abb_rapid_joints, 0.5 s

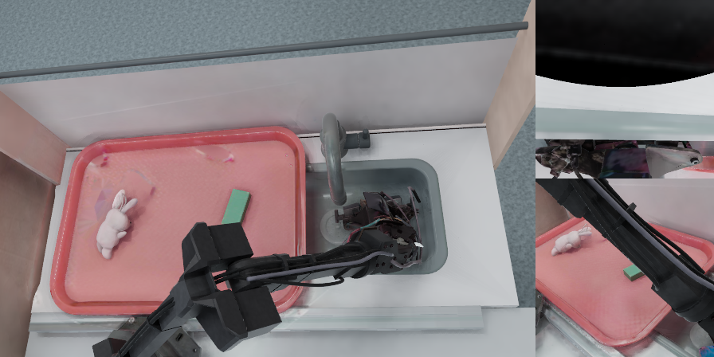R joints -65 43 6 60 47 -121, 262 -312 -36, 63 13 -77, -18 98 1, 34. Camera 2 -301 711, 39 19 -90, 3 -98 -20
MoveAbsJ [-65.0,43.5,6.0,60.2,47.4,-121.0], vmax, fine, tool0;
g_MoveTo 34.5;

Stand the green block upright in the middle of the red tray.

MoveAbsJ [-63.4,44.0,4.8,60.8,46.5,-121.2], vmax, fine, tool0;
g_MoveTo 45.2;
